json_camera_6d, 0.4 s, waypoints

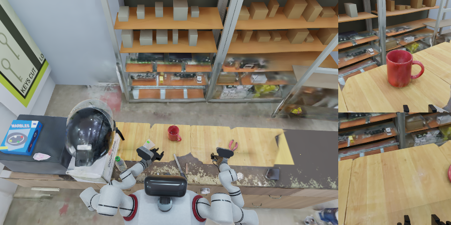R 317 289 1338, 3 -12 99, 98 20 0, 39. L -62 257 1310, 48 -25 84, 81 49 -32, 35. Camera 1342, 1 -55 -83
{"right": {"position": [0.317, 0.289, 1.338], "rotation": [0.197, -0.973, -0.122, 0.980, 0.199, -0.005], "gripper": 0.039}, "left": {"position": [-0.062, 0.257, 1.310], "rotation": [0.330, -0.837, -0.437, 0.815, 0.486, -0.316], "gripper": 0.035}}

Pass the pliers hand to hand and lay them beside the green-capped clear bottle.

{"right": {"position": [0.394, 0.322, 1.323], "rotation": [0.406, -0.914, 0.012, 0.887, 0.391, -0.245], "gripper": 0.044}, "left": {"position": [-0.062, 0.257, 1.310], "rotation": [0.330, -0.836, -0.438, 0.814, 0.488, -0.316], "gripper": 0.034}}
